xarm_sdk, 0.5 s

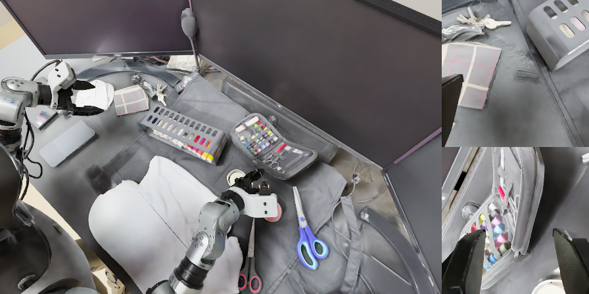R 419 -181 134, 89 -5 -44, -40 -52 -75, 41. L 289 282 179, 74 -30 -60, -37 -93 1, 82. Camera 177 -276 781, 33 31 -89, 67 -74 -1
right.set_servo_cartesian([419.1, -181.5, 134.0, -120.6, -29.2, -76.9])
right.set_gripper_position(422)
left.set_servo_cartesian([288.9, 282.1, 179.0, 179.0, -53.5, -20.9])
left.set_gripper_position(850)

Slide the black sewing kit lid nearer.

right.set_servo_cartesian([445.4, -188.0, 112.9, -120.8, -29.2, -76.9])
right.set_gripper_position(417)
left.set_servo_cartesian([288.9, 282.1, 179.1, 179.1, -53.5, -20.9])
